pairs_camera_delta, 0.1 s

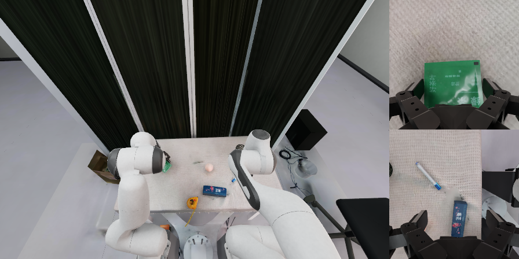R 281 239 864, 3 67 74, -4 74 -67, 85. L -234 295 1210, 35 77 52, -66 60 -45, 85. Camera 1119, -2 -65 -76

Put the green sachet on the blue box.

L: position x=-5 y=+0 z=+2 rotation rx=-2.1 ry=-1.1 rz=+0.9
